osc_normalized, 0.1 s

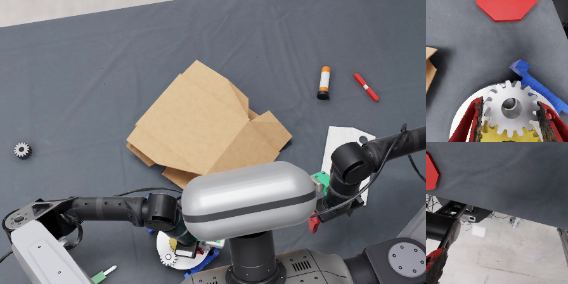R 154 -245 155, -29 5 -96, 21 -97 -11, 98. L 189 59 74, -19 -35 -92, -90 44 1, 42. Camera -26 80 1287, 36 -8 -93, -22 -98 0

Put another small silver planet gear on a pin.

[0.000, 0.000, 0.000, 0.000, 0.000, 0.000, -1.00, -0.001, 0.000, -0.010, 0.000, 0.000, 0.000, 1.00]
